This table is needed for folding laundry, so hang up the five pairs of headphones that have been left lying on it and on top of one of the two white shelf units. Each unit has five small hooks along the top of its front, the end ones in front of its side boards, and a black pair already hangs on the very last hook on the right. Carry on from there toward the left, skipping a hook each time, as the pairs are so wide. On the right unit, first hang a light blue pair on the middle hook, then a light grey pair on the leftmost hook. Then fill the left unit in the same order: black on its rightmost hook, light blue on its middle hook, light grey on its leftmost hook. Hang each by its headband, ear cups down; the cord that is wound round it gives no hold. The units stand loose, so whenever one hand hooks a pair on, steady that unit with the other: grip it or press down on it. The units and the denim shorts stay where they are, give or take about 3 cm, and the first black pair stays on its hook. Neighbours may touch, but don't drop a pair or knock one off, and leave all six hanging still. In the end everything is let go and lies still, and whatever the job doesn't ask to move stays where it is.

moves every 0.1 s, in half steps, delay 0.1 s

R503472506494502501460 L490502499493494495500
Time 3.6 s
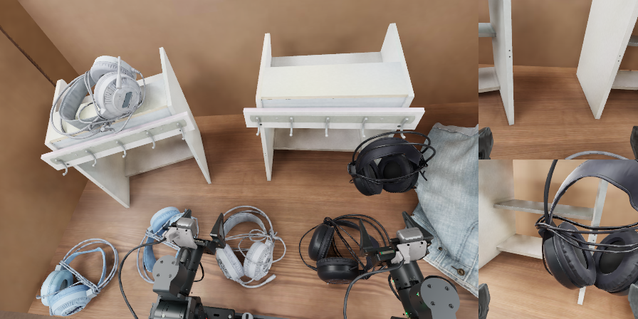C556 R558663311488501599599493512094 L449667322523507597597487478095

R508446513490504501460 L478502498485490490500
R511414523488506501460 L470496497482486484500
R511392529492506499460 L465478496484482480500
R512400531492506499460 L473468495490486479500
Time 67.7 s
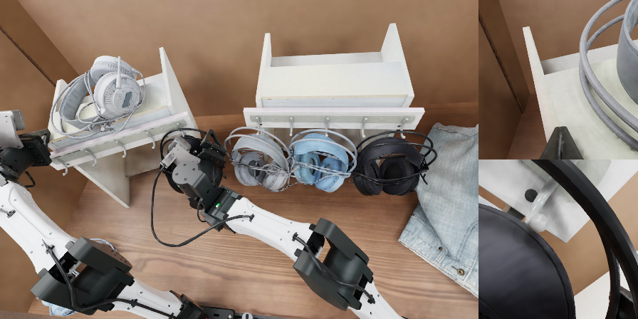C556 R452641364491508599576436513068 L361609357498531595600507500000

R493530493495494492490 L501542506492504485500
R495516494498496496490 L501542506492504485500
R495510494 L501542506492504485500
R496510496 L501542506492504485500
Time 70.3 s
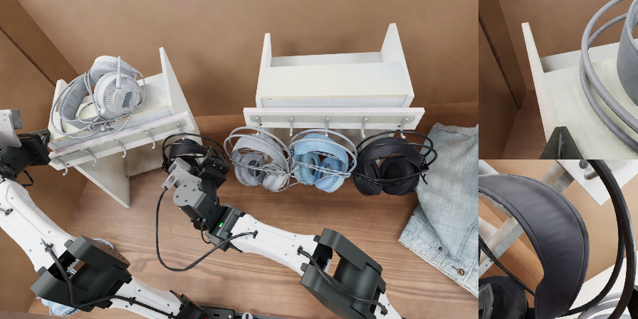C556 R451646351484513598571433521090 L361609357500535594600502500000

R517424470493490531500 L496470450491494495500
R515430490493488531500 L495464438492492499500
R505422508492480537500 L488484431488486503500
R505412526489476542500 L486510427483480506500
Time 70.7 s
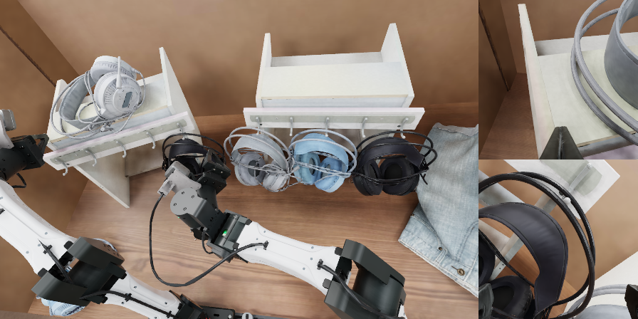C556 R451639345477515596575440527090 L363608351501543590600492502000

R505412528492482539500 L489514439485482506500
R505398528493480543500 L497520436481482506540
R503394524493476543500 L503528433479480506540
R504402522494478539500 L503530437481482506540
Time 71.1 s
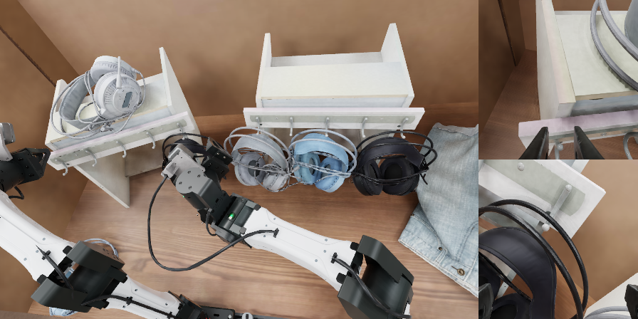C556 R451633350467519592579452538090 L361614343495553585599489512028

R506404521493478541460 L501536436479480506539
R504408516492476539460 L499544434476480505529
R506412513492476537460 L499544436476482505510
R506414515490476537460 L493548434474480503500
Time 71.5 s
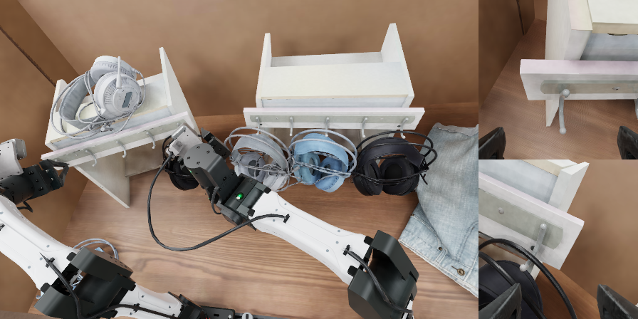C556 R451625355455518588581467548045 L362623335490564576597489522077

R504418516490476537461 L492552432474480503500
R502422516490476535481 L491548437474482503500
R493438525488476534500 L485550437474482501500
R482454534485474532500 L481554440472482501500
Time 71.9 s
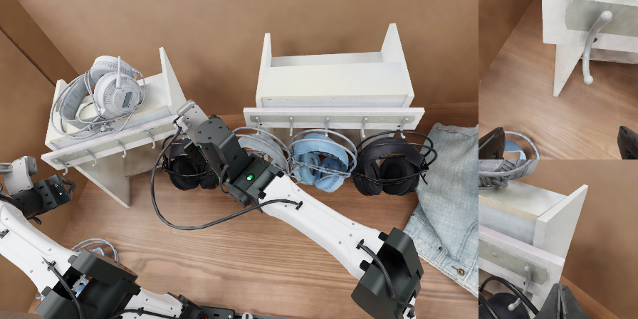C556 R453614359444515582580483558000 L362634328486575565594490532077

R476474535485476526500 L482546446474482501500
R463510544486480516500 L480550450472482499500
R452524552487484513500 L476558452469478495500
R460524541491490509500 L480550462475482495500
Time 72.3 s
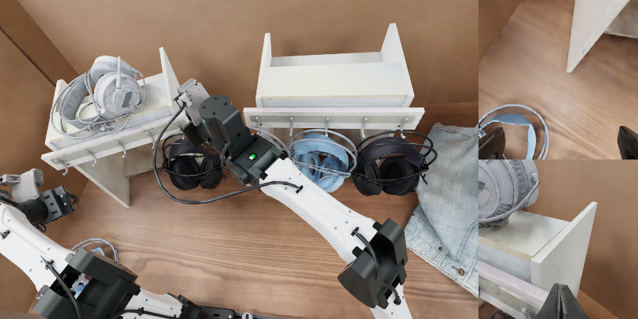C556 R449608365435511575575495566000 L360643321483584552591493540077

R470536536492494505500 L482564468471478491500
R476534535496496504500 L487576471466476488500
R485532528 L493588471460472486500
R496540521 L501592476456472489500
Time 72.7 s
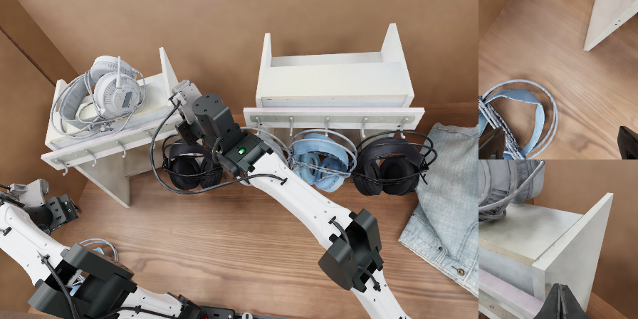C556 R443615370432512572572498569000 L357653317483591537587496550077

R504550514 L505590475455472493500
R505566509494502499500 L505590473455472497500
R507568507489502495500 L497562476468476500500
R505584509487502493500 L493558477472480503500
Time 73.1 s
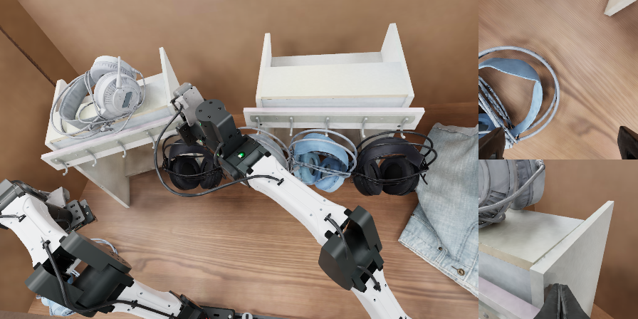C556 R442615371431504572572498569000 L360668315486598514581503559077

R503596512485502492500 L492554479475482507500
R503606512483502490500 L498560482476484505500
R502608514481502488500 L498548484480486504500
R500606516480502486500 L496538484486490504500
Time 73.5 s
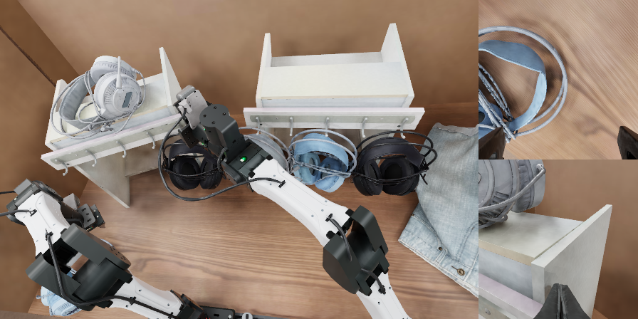C556 R443615370431500572572498569000 L360677313485599501577511563077

R498606518480502484500 L493532489491492505500
R498606518478502484500 L495532491492494503500
R498606518478502484500 L497530490492496501500
R498602518480502486500 L497526492494496501500
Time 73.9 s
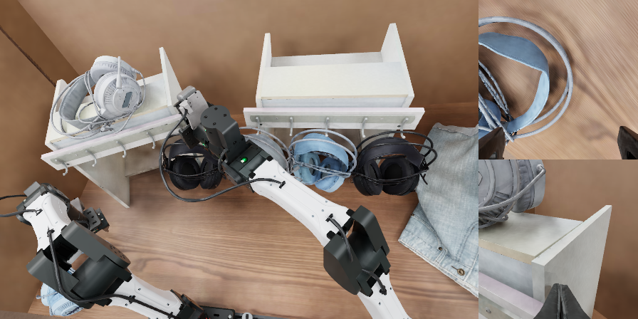C556 R443615370431500572572499569000 L360682312484599497575515565077

R498602518480502486500 L497522492494496503500
R498604518480502486500 L497522492494496503500
R498606518478502484500 L497524492
R498606518478502484500 L497520494
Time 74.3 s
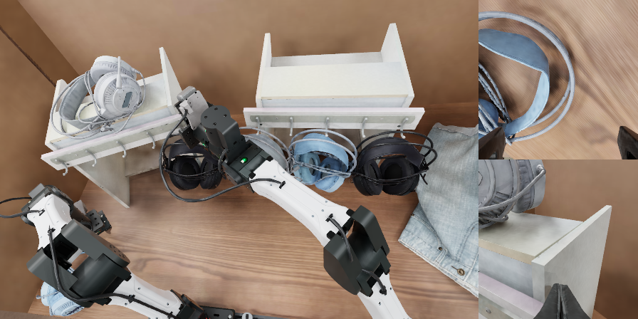C556 R443615370431499572572499569000 L359685311483598495574516565077

R498602518480502486500 L497514494
R498602518480502486500 L498508496
R498604518478502484500 L498506496
R498606518478502484500 L498506496
R498602518480502486500 L498506496
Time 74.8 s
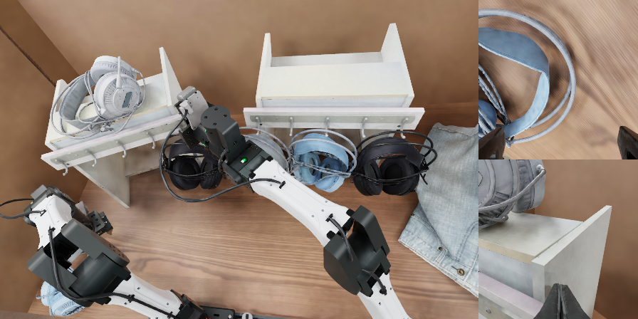C556 R443615370431499572572499569000 L359686311483598494574516566077

R498602518480502486500 L498506496
R498604518478502484500 L500504498
R498606518478502484500
R498602518480502486500
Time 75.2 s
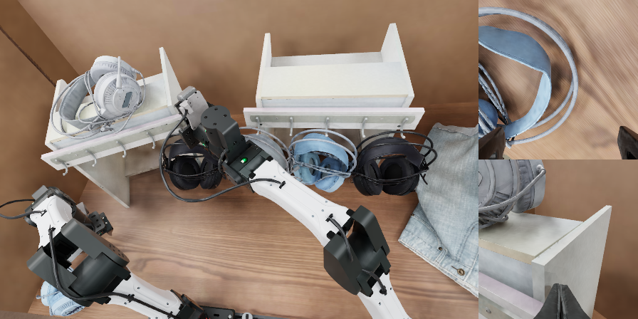C556 R443615370431499572572499569000 L359687311483598493573517566077

R498602518480502486500
R498604518478502484500
R498606518478502484500 L493528495502498500500
R498602518480502486500 L487556489502494502500
R498602518480502486500 L492552485502494498500
R498604518478502484500 L494560483500494496500
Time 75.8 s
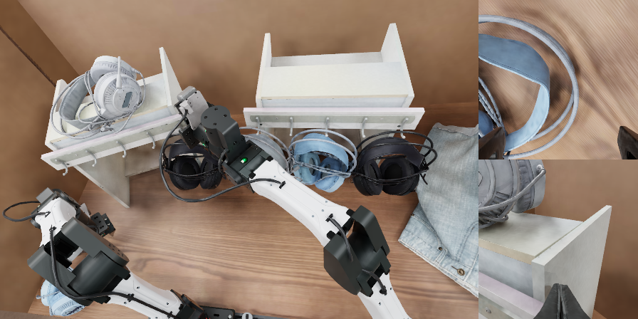C556 R443615370431499572572499569000 L358692311481598494573518566077

R498606518478502484500 L484558484502494498500
R498602518480502486500 L488548483500494496500
R498602518480502486500 L492546481500496496500
R498604518478502484500 L488538487
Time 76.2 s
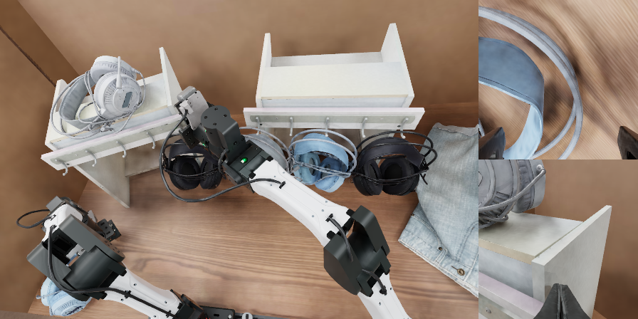C556 R443615370431499572572499569000 L357702310481598494572518567077

R498606518478502484500 L488538487
R498602518480502486500 L494526487
R498602518480502486500 L494522487
R498604518480502484500 L491518489
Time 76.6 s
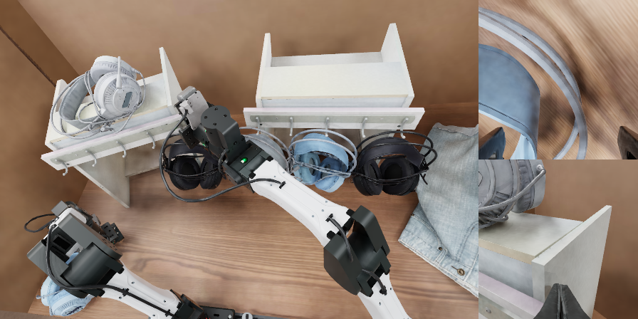C556 R443615370431499572572499569000 L356707310481598494571518568077

R498606518478502484500 L491520489
R498604518478502484500 L492520487
R498602518480502486500 L493518489
R498602518480502486500 L493514489
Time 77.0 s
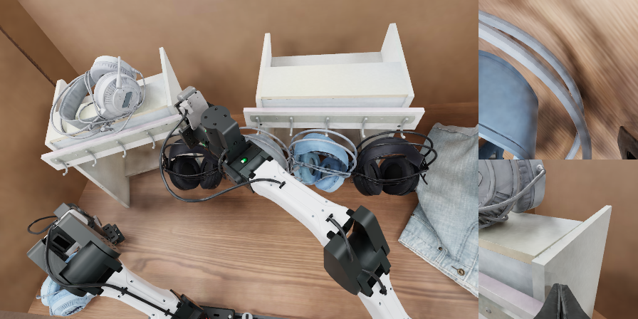C556 R443615370431499572572499569000 L355710310481598494571518568077

R498604518480502484500 L495512489
R498606518478502484500 L495508489
R498604518478502484500 L495506489
R498602518480502486500 L495504489
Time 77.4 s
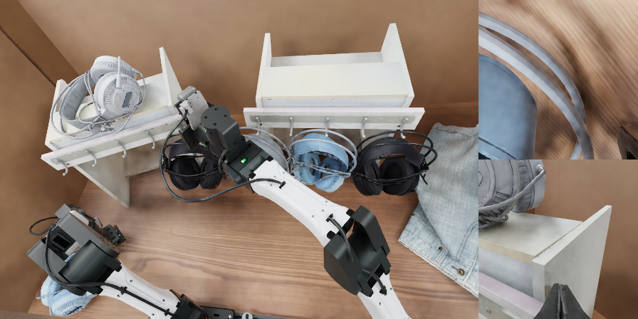C556 R443615370431499572572499569000 L355711310481598494571518568077

R498602518480502486500 L495504489
R498602518480502484500 L495502491502498496460
R498606518478502484500 L497500490502498496460
R498602518480502486500 L497498492502500496460
R498602518480502486500 L500498496504500496460
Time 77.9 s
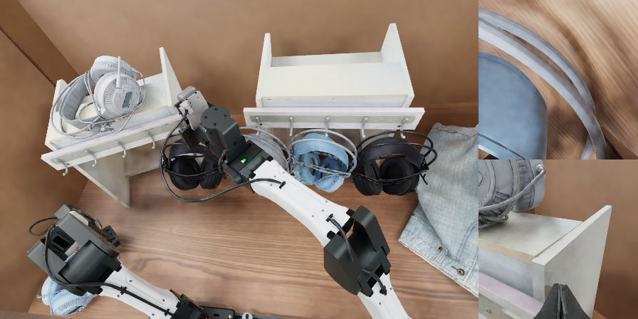C556 R443615370431499572572499569000 L355711309480598493570519568047

R498604518478502484500 L500500496504500496460
R498606518478502484500 L499498494504500496460
R498602518480502486500 L499500494
R498602518480502486500 L500500496
R498604518478502484500 L500498496
R498606518478502484500 L498498496
R498602518480502486500 L498498496
R496602519480502486500 L498470500
R498604518478502484500 L496444502508498497490
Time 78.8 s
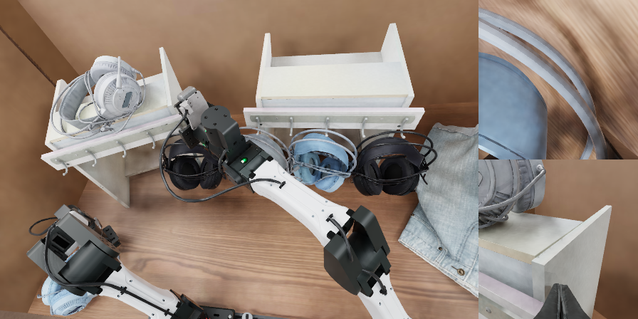C556 R443615370431499572572499569000 L355711309481598492571519568047

R498604518478502484500 L505406511518496500490
R498600518480502486500 L505372526531492507490
R498602518480502486500 L512358539546490511490
R496602519480502486500 L513360543554488516490
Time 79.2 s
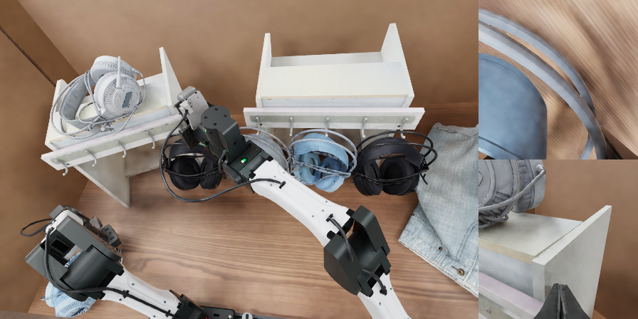C556 R443615370431499572572499569000 L362704309491600498572508569047

R496604519478502484500 L529378539556488514490
R498604518478502484500 L550404531553488506490
R498600518480502486500 L562416529552490500490
R496602519480502486500 L566416531554490500490
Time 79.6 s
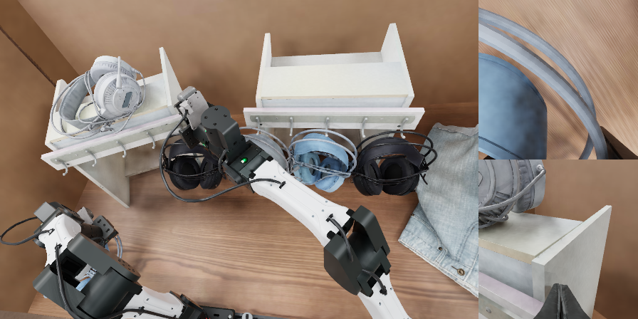C556 R443615370431499572572499569000 L369689314488596524568490573047

R498602518480502486500 L570406532556492500490
R498604518478502484500 L576400532556492500490
R496606519478502484500 L580396533556492500490
R496600519480502486500 L584396533557492502490
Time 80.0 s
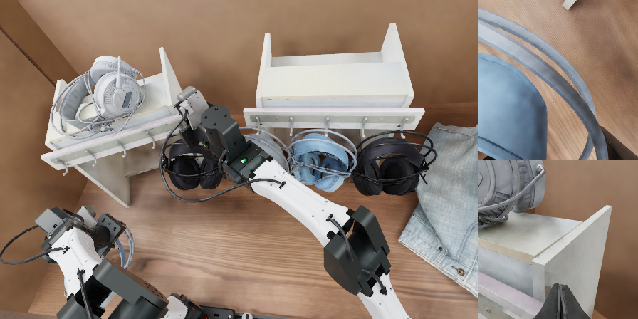C556 R443615370431499572572499569000 L381678317489587548563469572047

R498600518480502486500 L586396535557494502490
R498602518480502486500 L584398533557494502490
R498602518480502484500 L578404527556494500490
R496604519478502484500 L577408523556494498490
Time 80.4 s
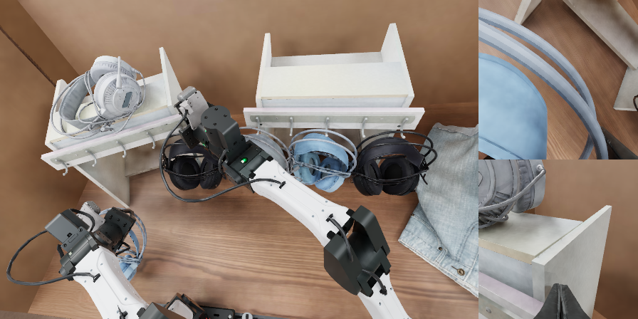C556 R443615370431499572572499569000 L393664321485570570560451563047

R498602518480502484500 L575410520556496496490
R498602518480502486500 L572410518556498494490
R498602518480502486500 L570410514553502492490
R496604519480502484500 L570412510553504490490
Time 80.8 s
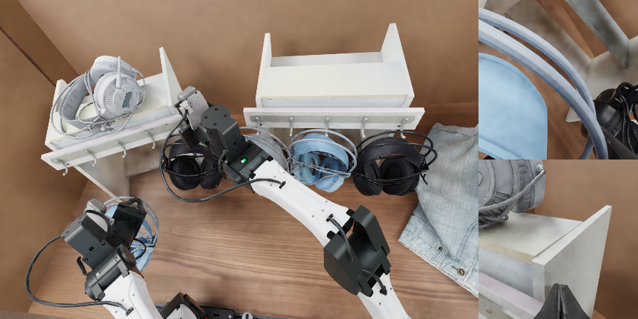C556 R443615370431499572572499569000 L404652324483548586559434548047

R498604518478502484500 L563410521551506488490
R498604518478502484500 L554406532547508487490
R498602518480502486500 L530424533531504490490
R496602519480502486500 L509448527517498494490
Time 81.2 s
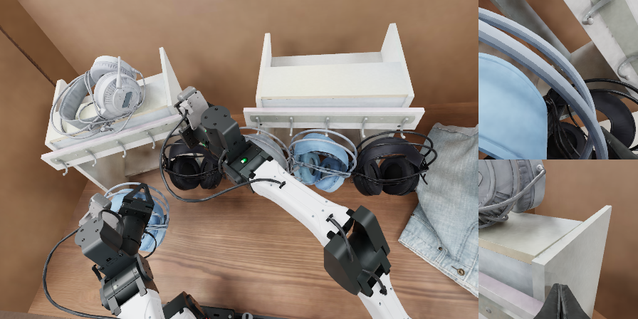C556 R443615370431499572572499569000 L415639329490524597557422525047

R496604519480502484500 L497460523510494499490
R498604518478502484500 L494450519511496505490
R498602518480502486500 L496440515515496508490
R498600518480502486500 L498430514517498512490
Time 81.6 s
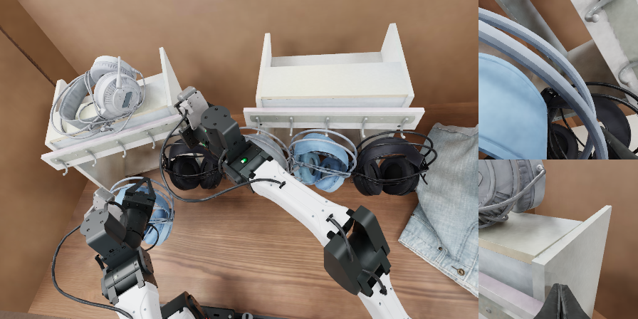C556 R443615370431499572572499569000 L415641333491526596551418527047

R496604519478502484500 L500424514518498514490
R496604519478502484500 L500422514518500514490
R498600518480502486500 L499418512520500514490
R498600518480502486500 L501420506520500514490
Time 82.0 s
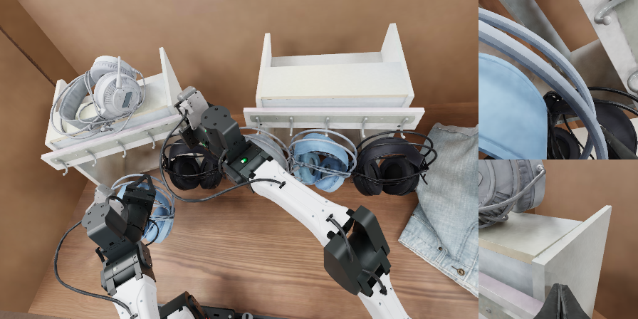C556 R443615370431499572572499569000 L414642336491528596550418528047

R498602518480502486500 L502424502520500514490
R498602518480502484500 L504426502518500514490
R498604518478502484500 L504426502518500514490
R498602518480502484500 L504426502518500514490
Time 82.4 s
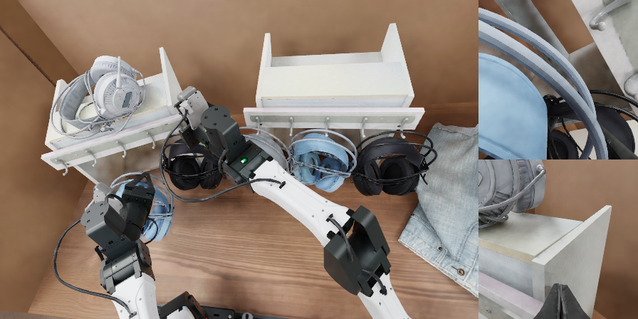C556 R443615370431499572572499569000 L414641336491527596550418528047

R498600518480502486500 L502438500515500512490
R498602518480502486500 L502462498509500509490
R498602518480502486500 L502482496505500506490
R496604519478502484500 L502492498
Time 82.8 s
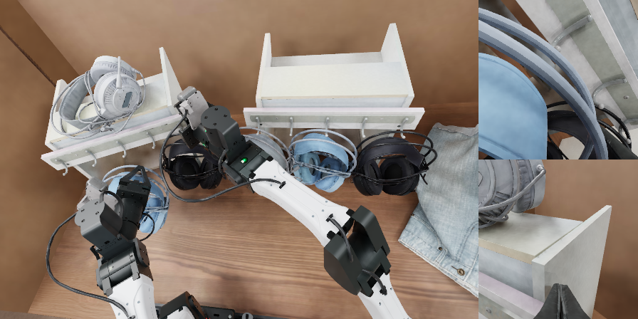C556 R443615370431499572572499569000 L414633337490520597553419522047

R496606519478502484500 L502496498
R496600519480502486500
R496600519480502486500
R498602518480502486500
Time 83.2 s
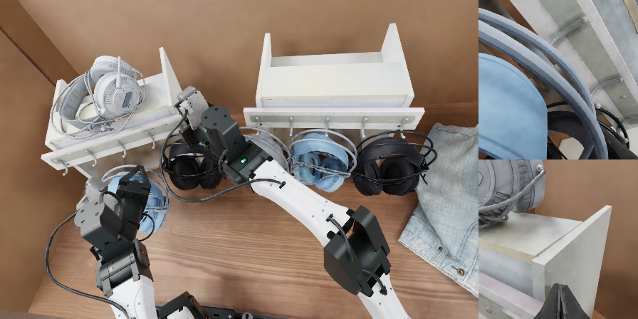C556 R443615370431499572572499569000 L414632336489519598554419522047

R498602518480502484500
R496604519478502484500
R496602519480502486500 L494502519502500498490
R498600518480502486500 L488502538506500497490
R496602519480502484500 L484508550
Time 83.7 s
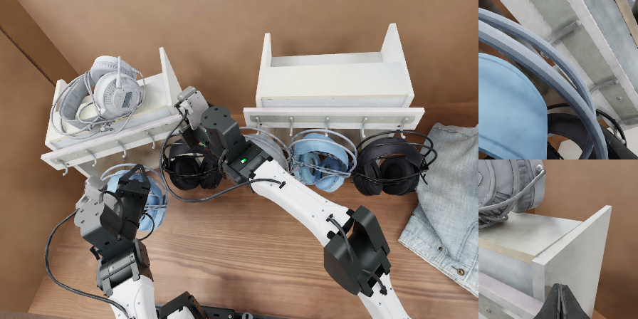C556 R443615370431499572572499569000 L414630338490516598556420519047

R496604519478502484500 L482520554497500492490
R498602518480502486500 L482522552495498491490
R498600518480502486500 L483510546497498492490
R496602519480502484500 L489500529
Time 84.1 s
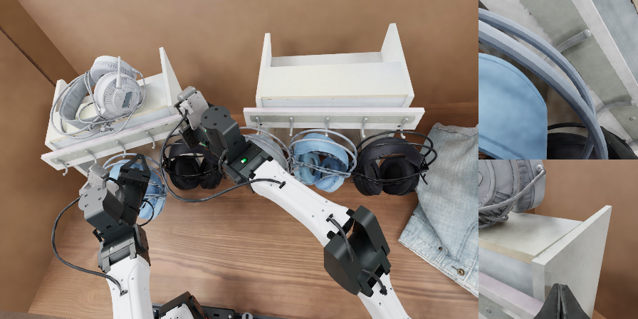C556 R443615370431499572572499569000 L411633347491516598556419519047

R496604519478502484500 L490502521
R498602518480502486500 L492502521
R498600518480502486500 L494508517
R496602519480502484500 L495512513
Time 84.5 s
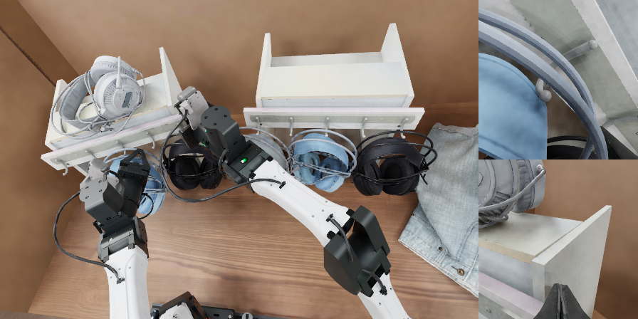C556 R443615370431499572572499569000 L410633350490516598556419519047

R496604519478502484500 L496518504
R498602518480502486500 L498524502
R498600518480502486500 L498528500
R496602519480502484500 L500534498
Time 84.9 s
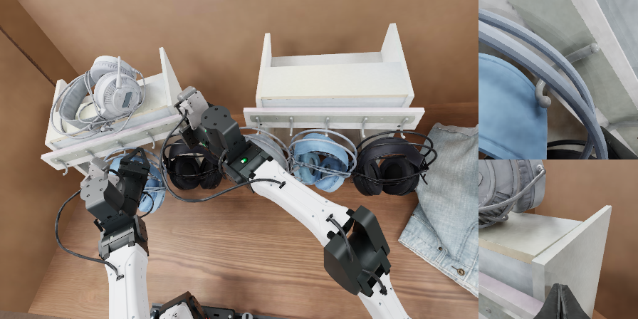C556 R443615370431499572572499569000 L410633351490516598555419518047

R496604519478502484500 L500540496
R498602518480502486500 L500540496495498494490
R498600518480502486500 L500538496493498495490
R496602519480502484500 L500538496493498495490
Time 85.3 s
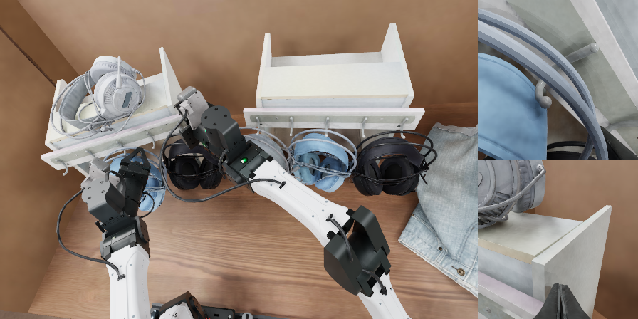C556 R443615370431499572572499569000 L410633351490513599556419517047

R496604519478502484500 L500538496493500495490
R498602518480502486500 L502538496493500495490
R498600518480502486500 L502538496493500493490
R496602519480502484500 L500534496493500495490
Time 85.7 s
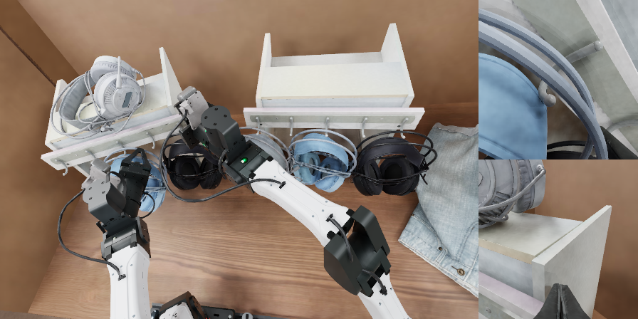C556 R443615370431499572572499569000 L410635351490514598556419517047

R496604519478502484500 L500520498495500494490
R498600518480502486500 L500512498
R498600518480502486500 L500512498
R496602519480502486500 L500512498
R498602518480502484500 L498510498
R496604519478502484500 L500510498
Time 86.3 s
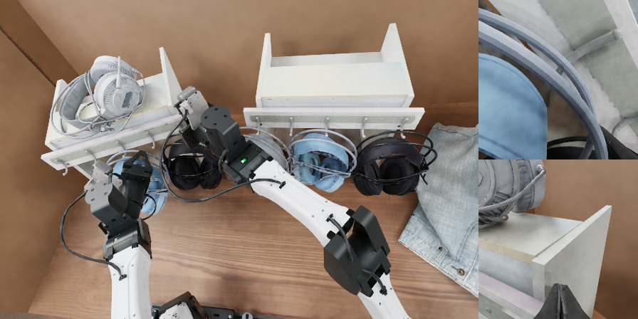C556 R443615370431499572572499569000 L410636351490515598555419518047

R496602519480502484500 L500510498
R498600518480502486500 L500510498
R498602518480502486500 L500510500
R498602518480502486500 L500510500
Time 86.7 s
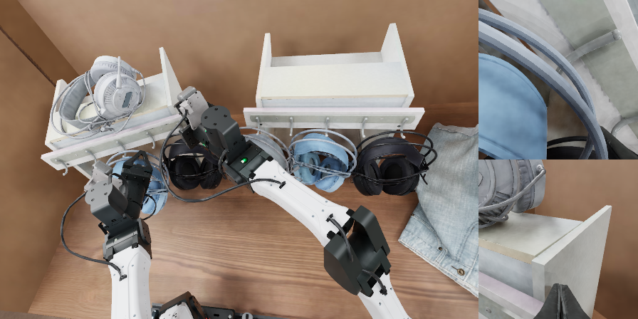C556 R443615370431499572572499569000 L410636351490515598555418518047

R498604518478502484500 L500510500498500498524
R496606519478502484500 L500510500498500498524
R496602519480502486500 L500510500498500498520
R498602518480502486500 L498494502
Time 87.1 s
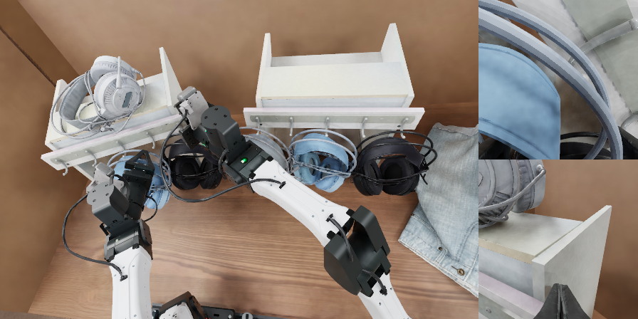C556 R443615370431499572572499569000 L410639350490517598554418520069

R498602518480502484500 L498490502
R496604519478502484500 L500490504
R496602519480502484500 L501488490
R498600518480502486500 L501486474
